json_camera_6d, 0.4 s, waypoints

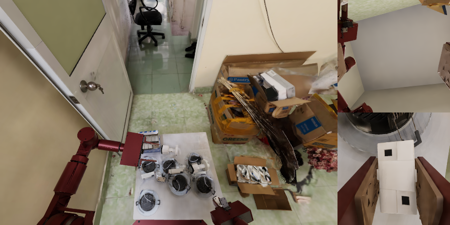R 235 433 664, -18 10 98, 95 -23 20, 21. L -63 186 638, 97 19 13, 13 -92 37, 65. Base. Camera 874, -1 -57 -82
{"right": {"position": [0.235, 0.433, 0.664], "rotation": [-0.245, -0.968, 0.051, 0.953, -0.230, 0.197], "gripper": 0.021}, "left": {"position": [-0.063, 0.186, 0.638], "rotation": [-0.195, 0.347, 0.917, 0.128, -0.918, 0.375], "gripper": 0.065}, "base": [0.000, 0.000, 0.000]}

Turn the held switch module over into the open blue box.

{"right": {"position": [0.173, 0.359, 0.637], "rotation": [-0.061, -0.998, 0.005, 0.947, -0.057, 0.315], "gripper": 0.007}, "left": {"position": [-0.062, 0.184, 0.637], "rotation": [-0.190, 0.348, 0.918, 0.126, -0.919, 0.374], "gripper": 0.064}, "base": [0.000, 0.000, 0.000]}
